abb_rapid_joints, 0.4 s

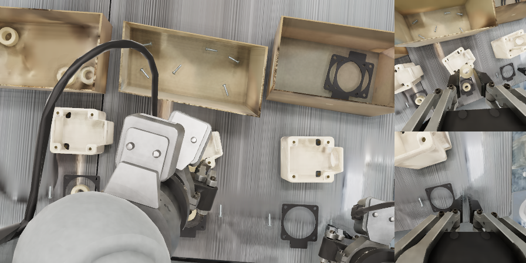R joints -43 54 -62 70 105 -1 33, 200 -204 13, 9 1 -100, -16 -99 -3, 12. L joints 42 -66 51 -81 -86 20 -45, 279 8 110, 18 -17 -97, -21 -97 13, 25. Camera 308 5 688, 2 0 -100, 11 -99 0
T_ROB_R: MoveAbsJ [-43.4,53.6,-62.2,70.3,105.0,-1.0,33.4], vmax, fine, tool0;
T_ROB_R: g_MoveTo 11.9;
T_ROB_L: MoveAbsJ [42.4,-65.5,50.8,-81.0,-86.5,20.2,-44.6], vmax, fine, tool0;
T_ROB_L: g_MoveTo 24.6;

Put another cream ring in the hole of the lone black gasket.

T_ROB_R: MoveAbsJ [-42.7,51.3,-62.2,74.3,104.9,-1.6,35.7], vmax, fine, tool0;
T_ROB_R: g_MoveTo 40.4;
T_ROB_L: MoveAbsJ [42.4,-70.6,55.1,-76.5,-81.5,20.0,-41.6], vmax, fine, tool0;
T_ROB_L: g_MoveTo 14.2;
